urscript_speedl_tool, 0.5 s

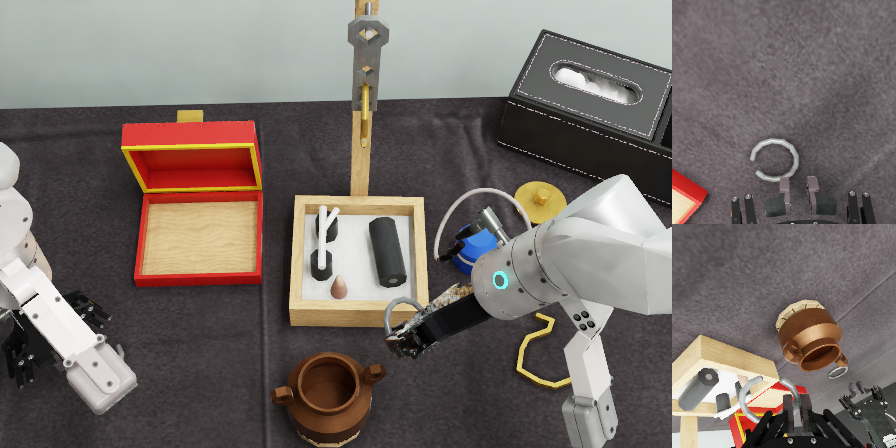R 58 706 346, -53 84 12, -62 -29 -73, 7. L -275 788 367, 2 100 -2, -71 0 -70, 17. Camera 838, 0 83 56, 100 0 0

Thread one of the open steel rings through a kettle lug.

speedl(in_tool([0.017, 0.059, 0.051, -0.34, 0.04, -1.32]), a=5) # right
rq_move(255) # right
speedl(in_tool([0.000, 0.000, 0.000, 0.00, 0.00, 0.00]), a=5) # left
rq_move(194) # left
